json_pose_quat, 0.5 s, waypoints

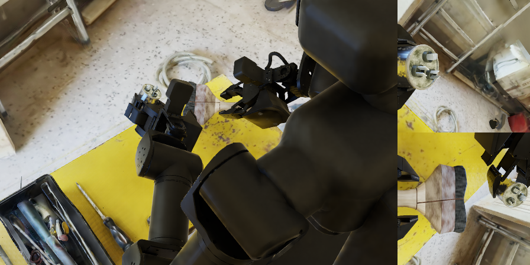R 426 -85 81, 58 48 -66, 74 -65 18, 45. L 538 86 109, 90 -25 -37, -42 -75 -52, 51. Camera -209 466 1168, 46 -34 -82, -59 -80 0
{"right": {"position": [0.426, -0.085, 0.081], "rotation": [0.091, -0.815, -0.406, -0.404], "gripper": 0.045}, "left": {"position": [0.538, 0.086, 0.109], "rotation": [0.090, -0.753, 0.343, -0.554], "gripper": 0.051}}

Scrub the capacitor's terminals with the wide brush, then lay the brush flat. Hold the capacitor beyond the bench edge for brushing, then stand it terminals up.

{"right": {"position": [0.391, -0.095, 0.033], "rotation": [0.152, -0.857, -0.333, -0.362], "gripper": 0.000}, "left": {"position": [0.480, 0.093, 0.051], "rotation": [-0.115, -0.780, 0.151, -0.596], "gripper": 0.009}}
